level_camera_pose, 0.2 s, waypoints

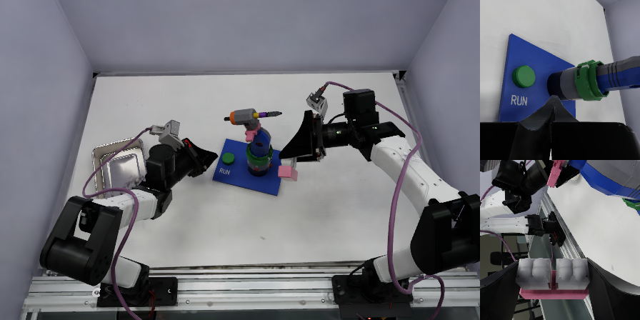R 121 729 434, -94 32 9, 33 89 32, 70. L -74 847 500, 53 28 80, 62 -77 -14, 0. Camera 969, 0 87 50, 100 -1 0
R530682358406532509533589532070 L481712375553528580562423486000

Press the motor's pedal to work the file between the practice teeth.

R524675362407536509536593504029 L483718378548533581578442477000
